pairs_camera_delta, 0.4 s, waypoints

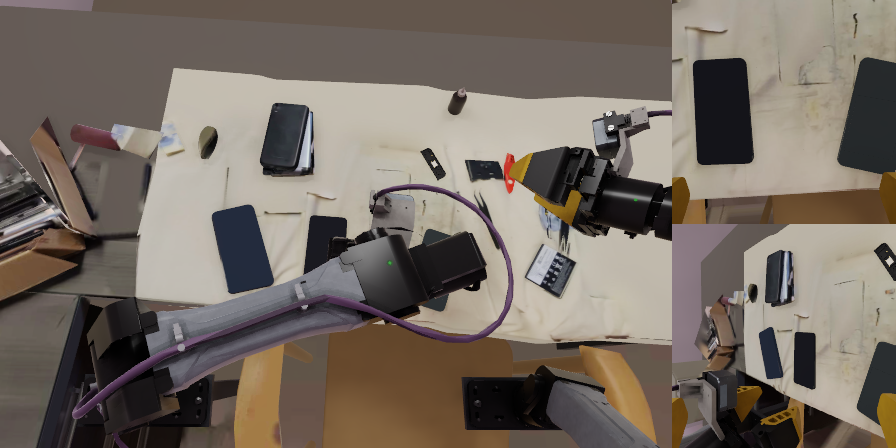R 247 -50 590, -70 -26 67, 62 25 74, 92. L 62 49 682, 1 -13 99, 99 11 0, 92. Camera 823, 0 -30 -95

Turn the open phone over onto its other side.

R: position x=+0 y=+0 z=+0 rotation rx=-0.4 ry=+0.1 rz=+0.0 grip=+1 | L: position x=-30 y=-17 z=-34 rotation rx=+1.8 ry=+0.4 rz=-4.7 grip=+1
